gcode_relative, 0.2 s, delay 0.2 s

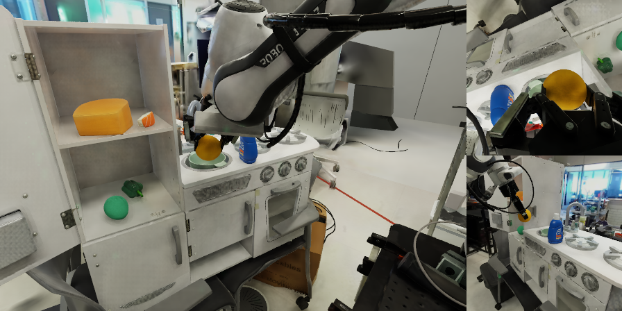R 742 114 364, 47 -15 -87, 54 83 14, 61. Camera 273 515 606, 63 -67 -40, -73 -69 0

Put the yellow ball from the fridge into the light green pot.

G91 G1 X21.3 Y-19.8 Z-5.5 A-0.9 B3.8 C4.0 S20.9
